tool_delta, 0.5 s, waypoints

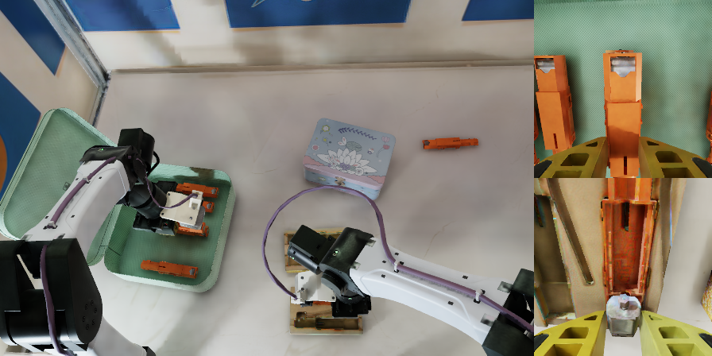R 83 822 157, 10 100 -2, 1 2 100, 19. L -269 793 314, 18 98 -2, -19 1 -98, 18. Camera 856, -8 89 46, 100 10 0

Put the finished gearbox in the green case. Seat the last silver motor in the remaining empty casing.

R499500502500500500494 L500514504497501500487
